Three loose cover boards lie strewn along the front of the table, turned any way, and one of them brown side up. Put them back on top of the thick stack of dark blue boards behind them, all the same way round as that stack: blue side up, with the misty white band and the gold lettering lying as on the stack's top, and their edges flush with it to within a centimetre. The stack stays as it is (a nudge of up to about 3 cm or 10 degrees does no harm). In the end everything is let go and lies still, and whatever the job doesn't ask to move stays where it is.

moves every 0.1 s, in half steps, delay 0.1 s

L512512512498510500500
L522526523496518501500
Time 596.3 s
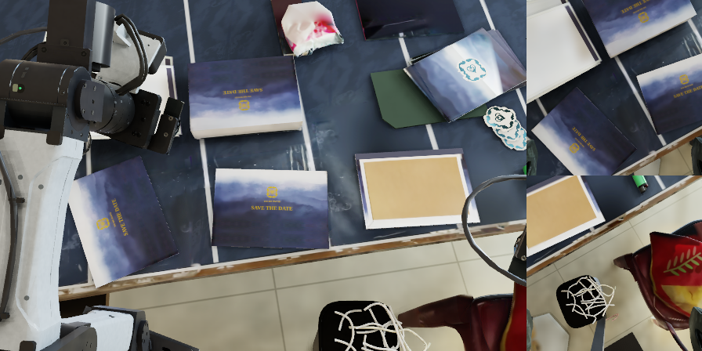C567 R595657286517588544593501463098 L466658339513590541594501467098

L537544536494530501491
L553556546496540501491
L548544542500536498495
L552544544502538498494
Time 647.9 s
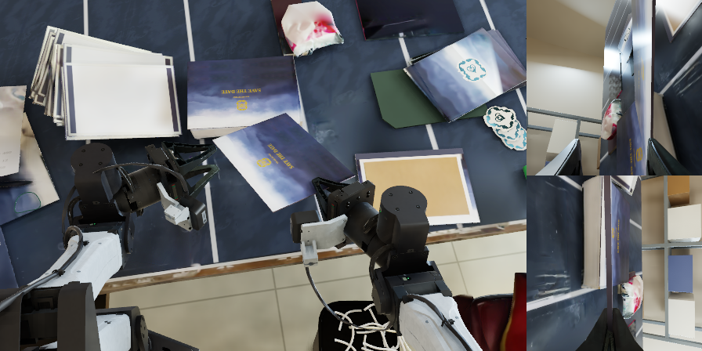C567 R527692328446540574495411545002 L491691335585514550506593465042

R499470506509498503499
R500488502
hold
hold
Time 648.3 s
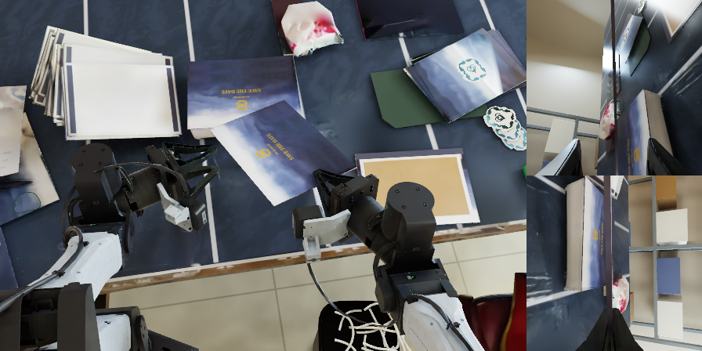C567 R527687329445536575495409541002 L491691335585514550506593464042

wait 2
L514502508
L527506516
L545510527
L554510539502494500500
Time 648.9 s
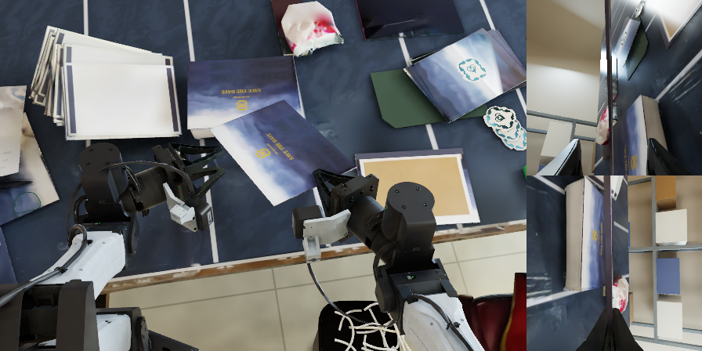C567 R527687329445536575495409540002 L494692335586515548505592461042

L546502543506492501500
L534488547512488500500
L515478542514488500500
L506476534514492498500
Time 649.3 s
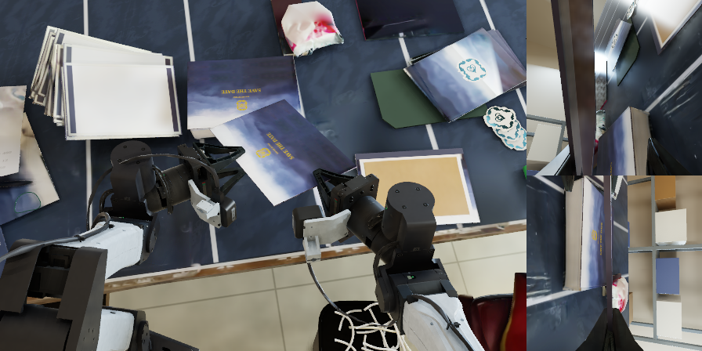C567 R527687329445536575495409540002 L502697338586518548504591458042

L499476527512494498460
L498478523510496498460
L499484516508498499479
R498494502 L498496511
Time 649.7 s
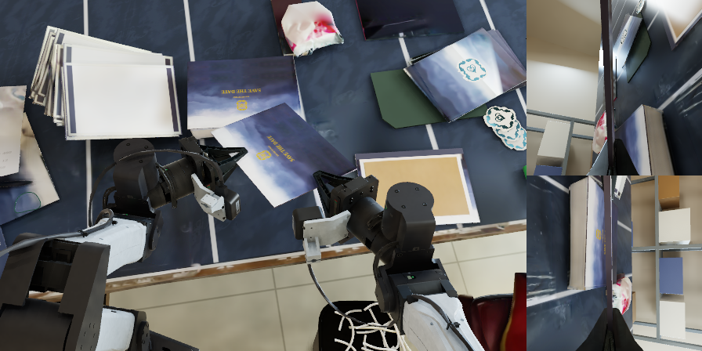C567 R527688328445537575495409542002 L503694340585515551506592462002

R498494502 L498496511
R498494502 L499498508
R498496500502500502514 L499498504
R498498500502500502508 L498500502
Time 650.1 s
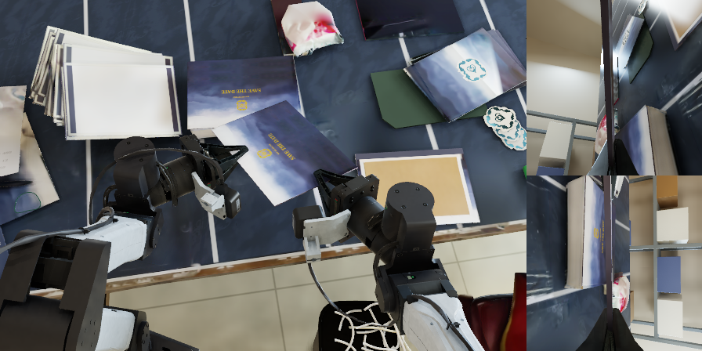C567 R528688329446536576495409540003 L503694341585514550506593463002

R498500498500498502505
R499508496
R499506496
R497506496
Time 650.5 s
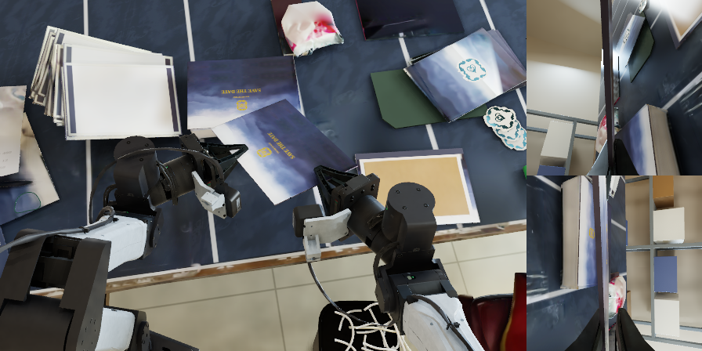C567 R527687329445535576496408539009 L503694341585514551506593463002

R497506496
R507500483498500500513
R519494470498500500513
R538486449498502498517 L501500516498492502498
R550486437493502497511 L502498532501482504498
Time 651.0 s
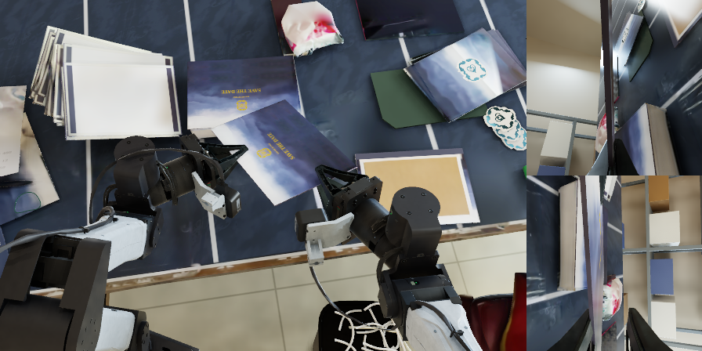C567 R528684327444532576497407537024 L503694341585515551506593463002

R539496446493500495506 L502498534501482504498
R539508445487500496508 L504496544501478506498
R542524440483502497508 L501494555501472508498
R550526437481504497500 L502490559501470508498
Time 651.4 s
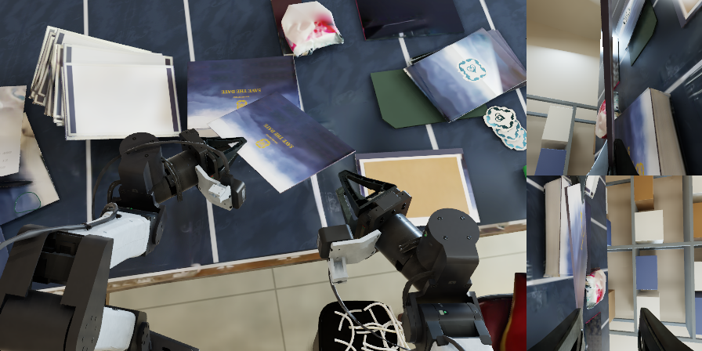C567 R536676319445527579498405531038 L502695347579518559506593463002

R549516429486504498506 L498492559502466510498
R542514426486502498505 L493494556502464510498
R541520422484504501500 L493494556502464510498
R535524421484504501500 L490492561502458512498
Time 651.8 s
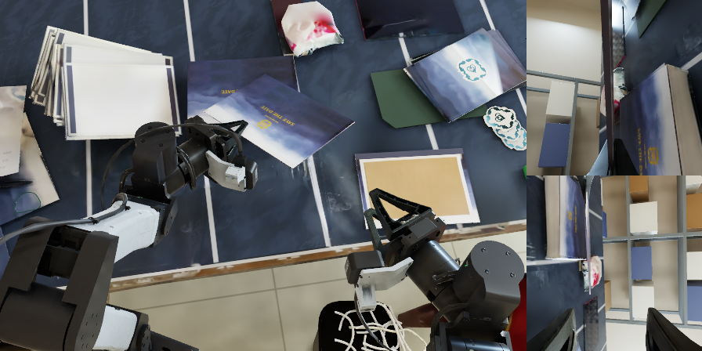C567 R545670309448525582499404528045 L502695356567523570506593464002

R527530422482502503500 L487488567504452513498
R513540445480500503500 L485486566505448515498
R500546467478498504500 L480486562507444515498
R496550487476498504500 L475486557507442515498
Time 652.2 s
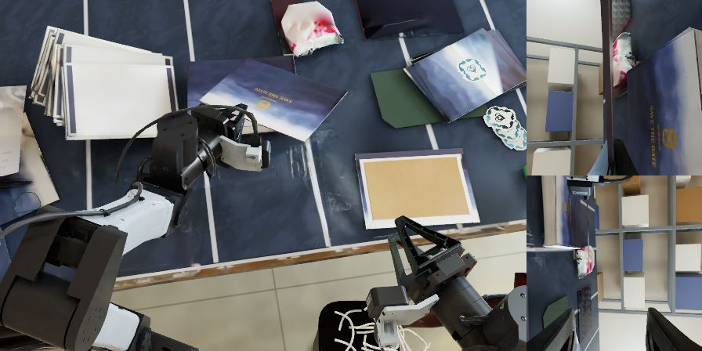C567 R550667299451522584499403524045 L502696365549527583505594466002

R499546492478500504500 L472486551507442515498
R501540496482500503500 L471486544509442515498
R501538496482500503500 L470484536508440513498
R502534498484500503500 L470494526510440512498
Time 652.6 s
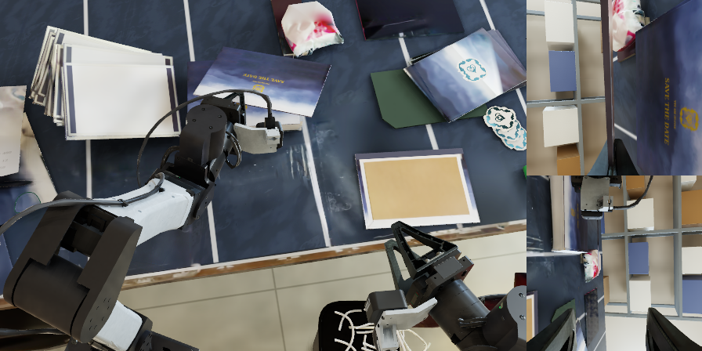C567 R549669298449524583500404528045 L499697373524530592502595468002

R500524498488502502500 L469500520510440512498
R500514498494502501500 L472504513509452507498
R502506500 L477500508510464500498
L483492507511476496498
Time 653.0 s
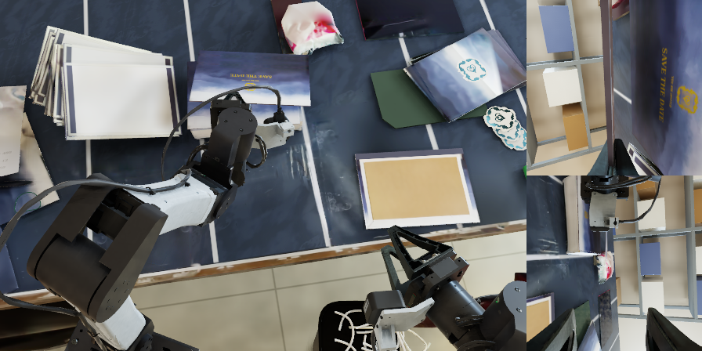C567 R549673298448529581501406534045 L496702375499531595498595469002

R504496501 L493488505511482494498
R502496502 L501488506513486492498
R502496500 L505486505512490490498
R502496500 L507484507512492488498
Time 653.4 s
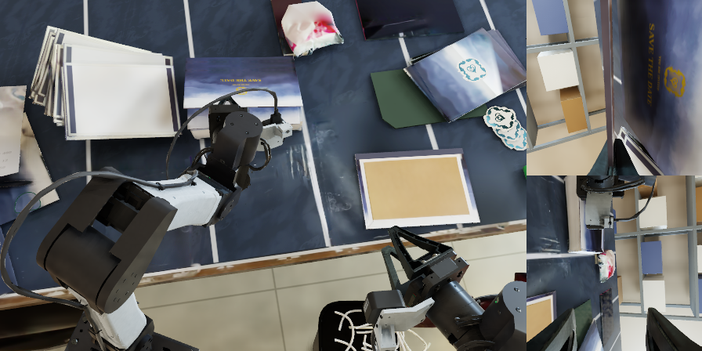C567 R549673298449529581501406534045 L492705375490532594496595468002

L507478507514494487498
L509476507514494487498
L511474506514496487498
L511474506512498488498
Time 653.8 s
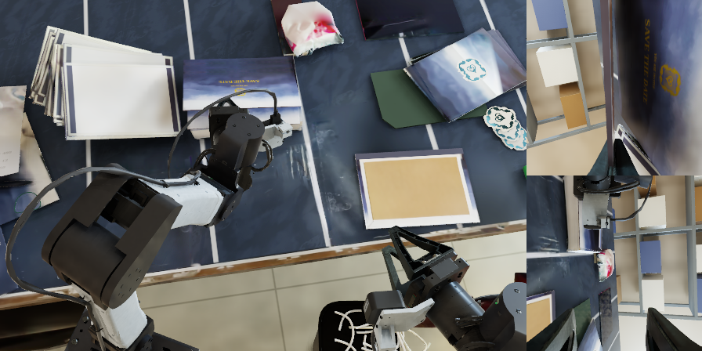C567 R549673298450529581501406534045 L492706375488531594497595468002

L511474506512498488498
L511474506512498488498
L511476506510498488498
L507482505508498490498
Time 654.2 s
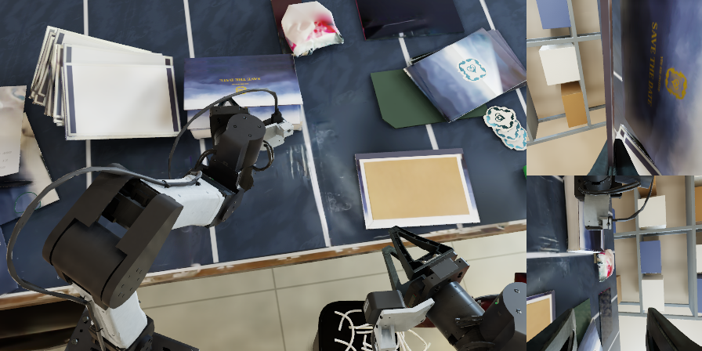C567 R549673298450529581501406534045 L493704375488529595499595470002

L505488505505498495498
L500494502
hold
hold
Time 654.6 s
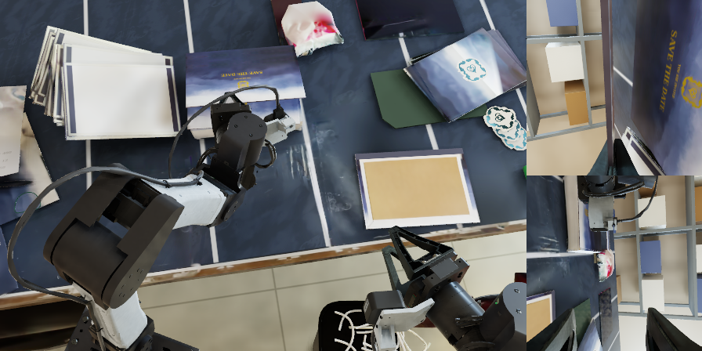C567 R549673298450529581501406534045 L493702376488527596503596474002

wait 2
L500510498
L499518496
L499522496500502500498
L499524494
L496526490
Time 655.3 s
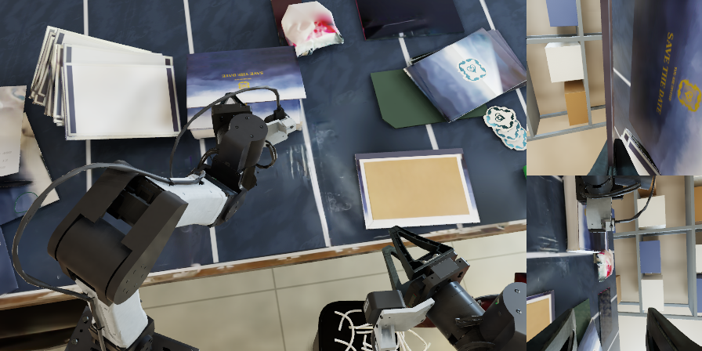C567 R549673298450529581501406534045 L494703376488526596503597474002

L496528489
L496526489
L496520490
L496516490
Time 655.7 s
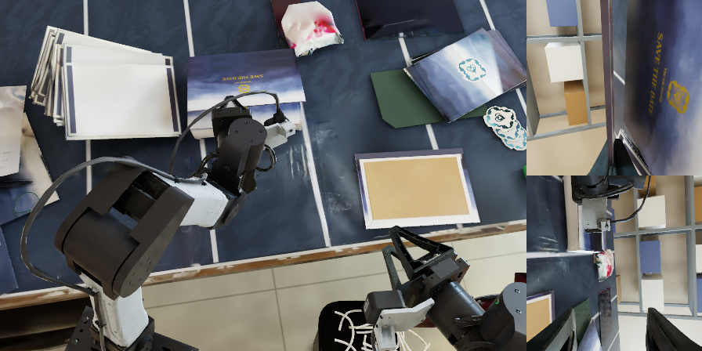C567 R549673298450529581501406534045 L494705376488526596504597475002

L496514490
L496516490
L496518490
L496518490
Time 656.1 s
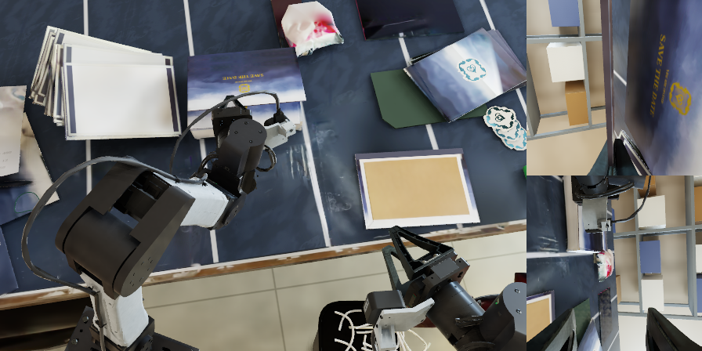C567 R549673298450529581501406534045 L494705376488525596504597475002

L497516492
L499508496
hold
hold
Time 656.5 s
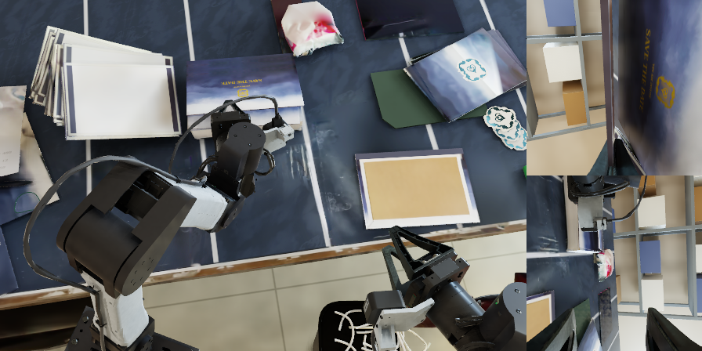C567 R549673298450529581501406534045 L493707375488526596503596474002

hold
L502504500
L500506500
L500508500500502500514
L500510500500502500507
L500508502496500499512
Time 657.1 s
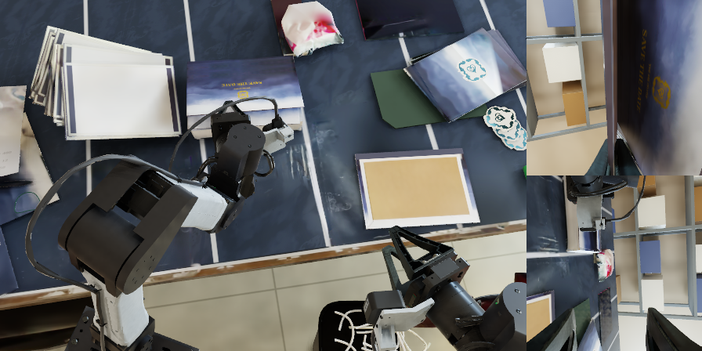C567 R549673298450529581501406534045 L493708375488526596503596474007

L500508502490500500500
L500510502479500498508
L500510502471500497500
L503504504467500496506
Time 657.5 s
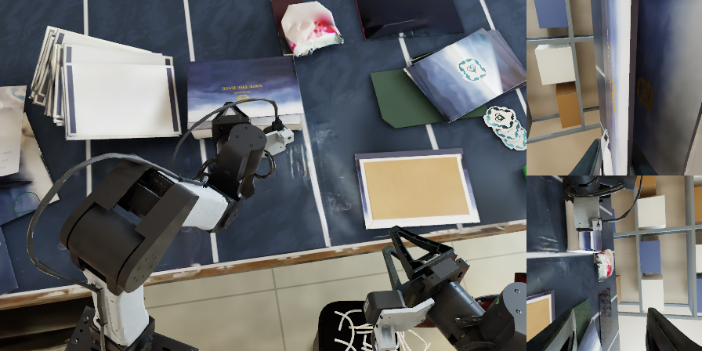C567 R549673298450529581501406534045 L494711374489532594503595468017

L500500502464500494500
L494508501461500495506
L489516496457500497500
L489516486459498499500
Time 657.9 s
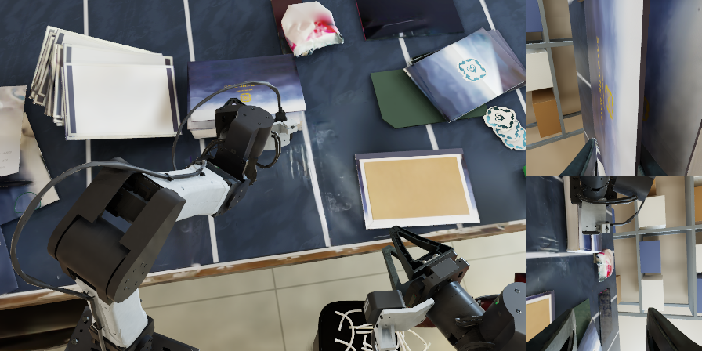C567 R549673298450529581501406534045 L495712376491545589505589455024

L492510475465498498500
L494504463475498498500
L494496454484498499500
L496486452491498497500
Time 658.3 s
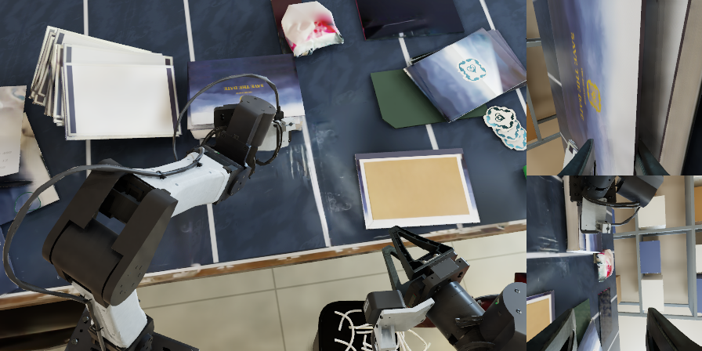C567 R549673298449529581501406534045 L495715373491558581506582442025

L497484448494500499500
L499468449494500499500
L503450457494498499500
L526458477489502494507
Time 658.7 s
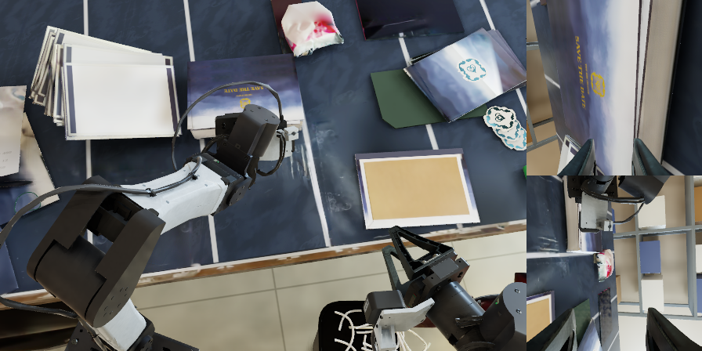C567 R549673298449529581501406534045 L497712366494560580507580441025

L550472497483506487507
L565486511481508483500
L575508509475510482506
L578524505471514483506
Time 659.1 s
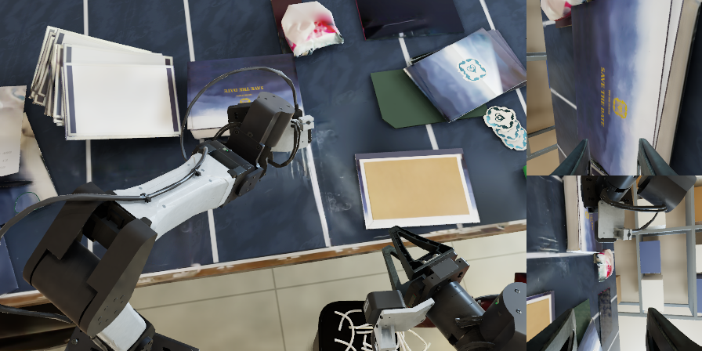C567 R549673298449529581501406534045 L506706367501562579512578439032

L584526502468514481500
L557518498475510486500
L560514496475510484506
L566516493473512482506
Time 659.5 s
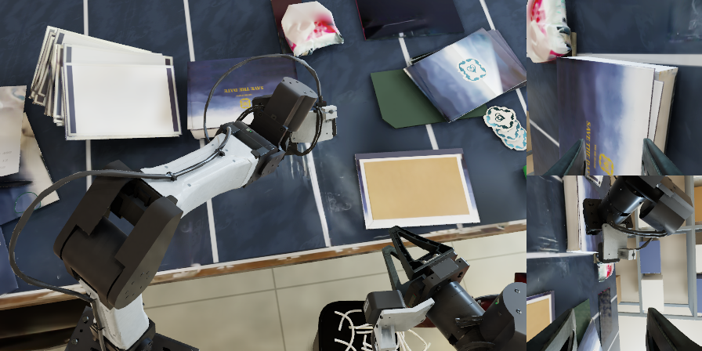C567 R549673298449529581501406534045 L518708369512569572515570430037

L581518498472514480500
L590520493468514479505
L589524489466514478505
L585522485466514480500
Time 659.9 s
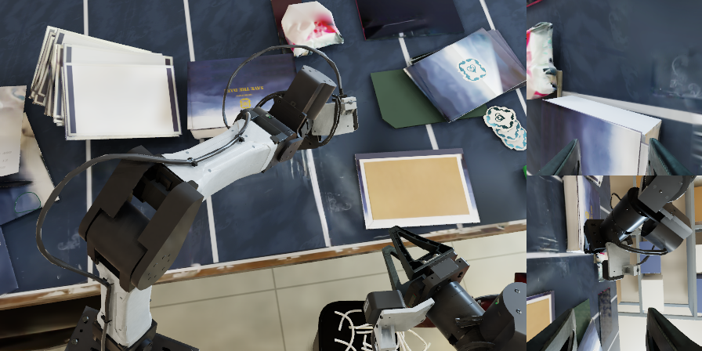C567 R549673298449529581501406534045 L531710371524573564517561423044

L582524480464514480506
L583524475462514480506
L577522475462514482500
L578524468460514482506
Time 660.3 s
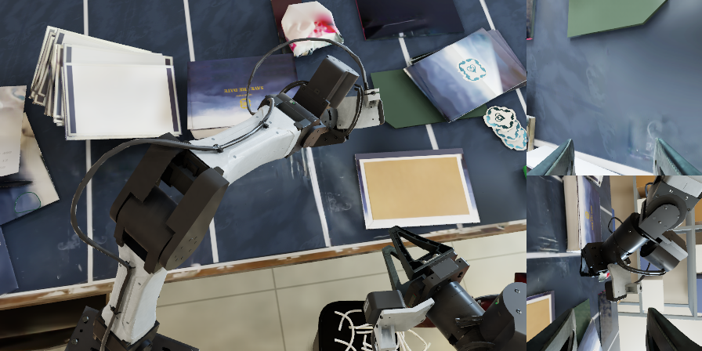C567 R549673298449529581501406534045 L546713371537577552519549415051

L577526464458514481506
L569526464461512484500
L570528457457514485500
L571528453455514484500
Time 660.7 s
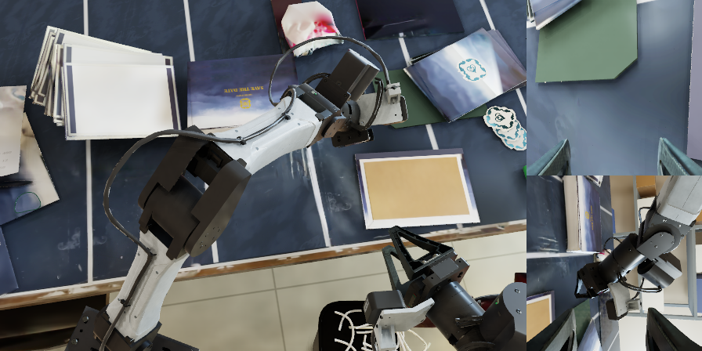C567 R549673298449529581501406534045 L559715369548579538518534408056

L560522457459514487500
L558524449457514487500
L558524447455514487500
L552520450458512489500
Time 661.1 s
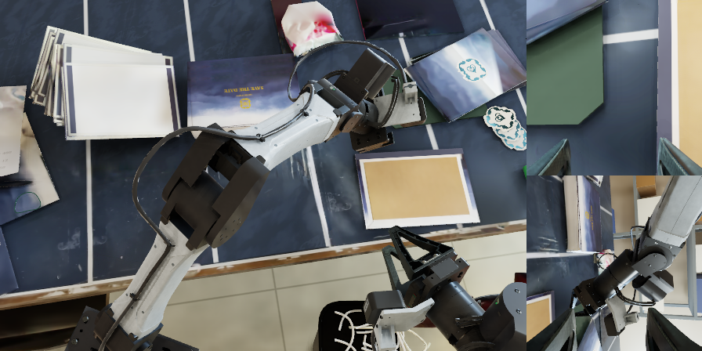C567 R549673298449529581501406534045 L570718365558578523515518403056

L542524450460512491500
L530524452462510494500
L523520457467508496500
L520518462471508497500
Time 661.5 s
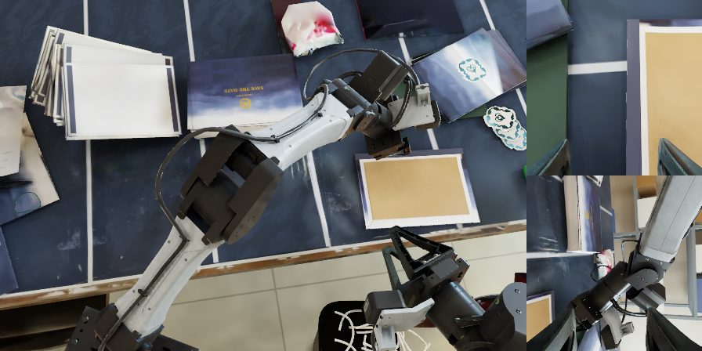C567 R549673298449529581501406534045 L578721360564577509511503401056

L514514465475508498500
L507516472480506499500
L500518478484504501500
L497522482486504502500
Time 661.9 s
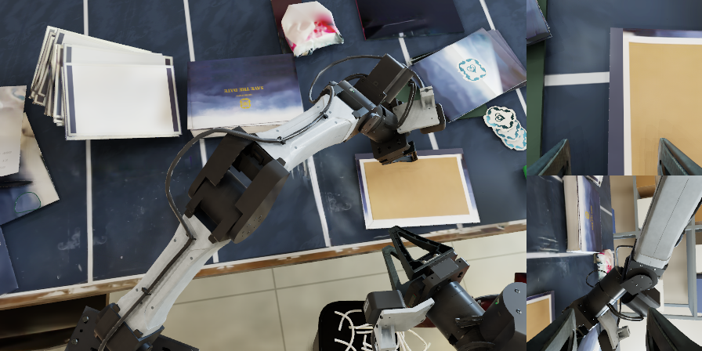C567 R549673298449528581501406534045 L581722357566575503509496401056

L497526484489504504500
L497528484490504504500
L498522486490504504500
L498512486492504501500
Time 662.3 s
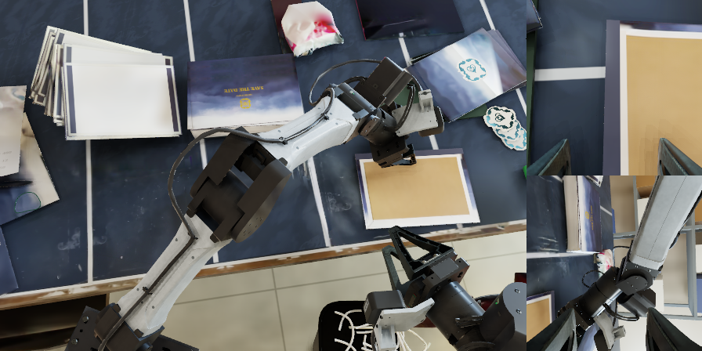C567 R549673298449528581501406534045 L581725357565576501509494401056

L498508488492504501500
L498508488492504501500
L498508488492504501500
L496508489494502501500
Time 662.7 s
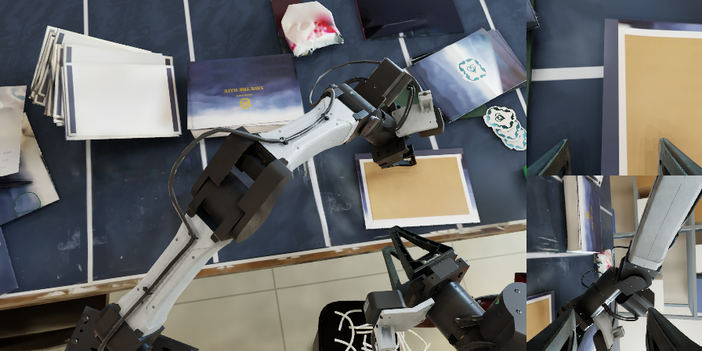C567 R549673298449529581501406534045 L581725356565576500508493401056

L496504490
L497502494
L495502495
L495502497
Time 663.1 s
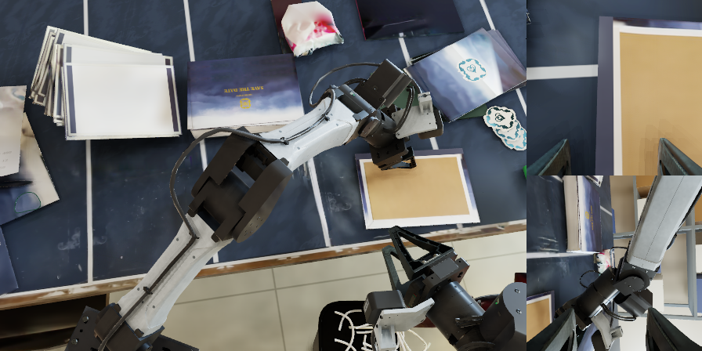C567 R549673298449528581501406534045 L581726355566576498508491401056

hold
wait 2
R516520501495504505500 L498506498
R535542502490510512500 L498510500
R551564501483516521500 L500516502
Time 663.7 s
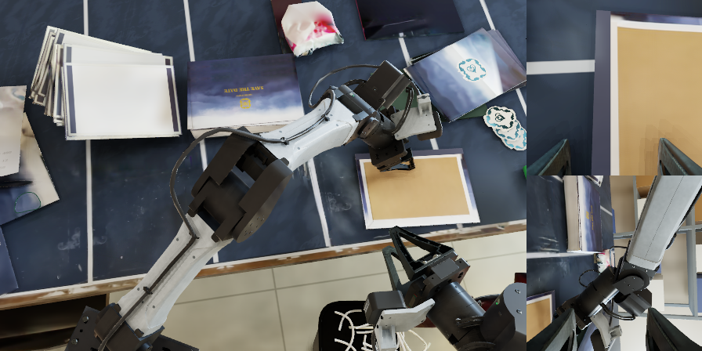C567 R550674298450529582502406534045 L581727355565576497508490401056

R553572499480516528500 L503518504
R538552499486512525500 L505518505
R534542498487512531500 L505516505
R534538498488514535500 L505518503
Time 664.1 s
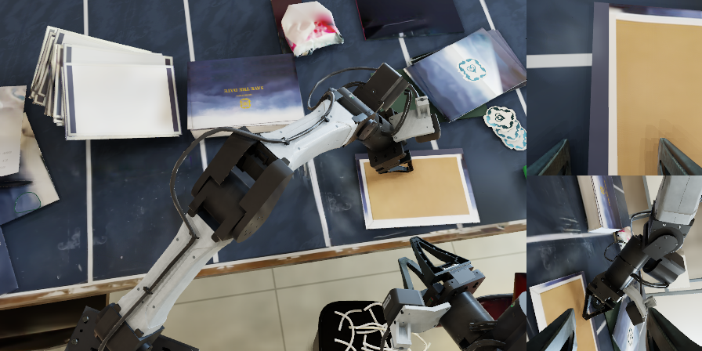C567 R559686297456532584518412543045 L580728354565576497508490401056

R538542495485518541500 L505518495
R536542496483518544500 L504518485
R528534497484518545500 L502518467
R526530498485516545500 L499516447497500507500
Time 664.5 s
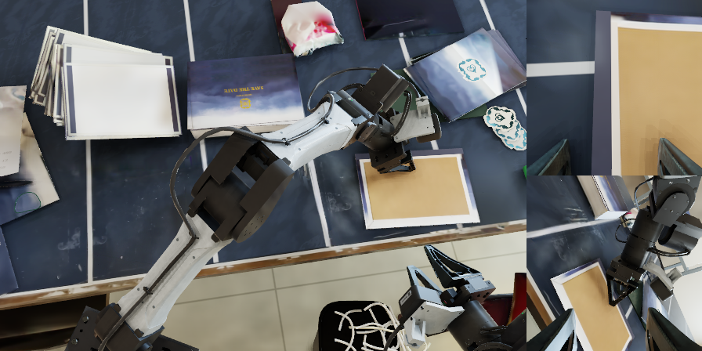C567 R566694296459531586540422548045 L582728355567574499507492401056

R524526498484516547500 L498518431495500509500
R524524498484518549500 L499518425495498509500
R520522499484518549500 L495518426495498509500
R518522497484518549500 L494516430495496509500
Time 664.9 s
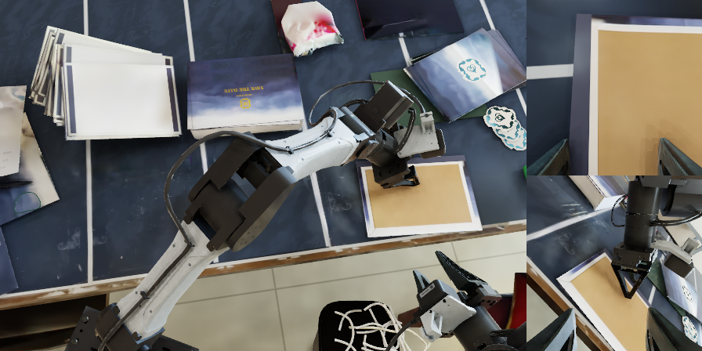C567 R570701295461530587562439549045 L583728346568573497505492400056

R518518499484516549500 L495516434497496509500
R518516499484516549500 L493516434497494509500
R516516499484516549500 L492516441497494509500
R514516500485516551500 L491516449496494511500
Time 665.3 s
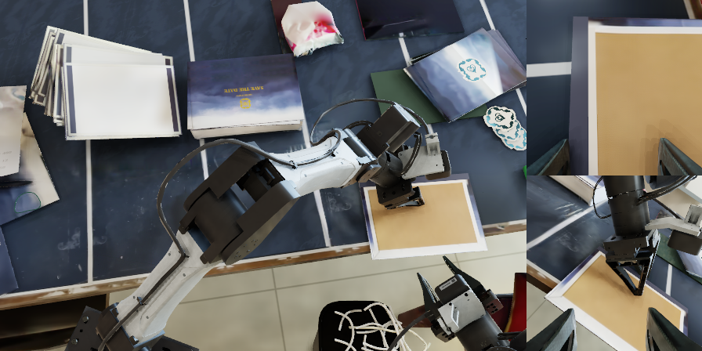C567 R573705295462529588579461547045 L584728336568573497505492400056

R514516500483516552500 L490512475496494511500
R514516500483516552500 L487506498498494511500
R514514500483516552500 L484492513497496509500
R514516500483516552500 L483476521497496509500
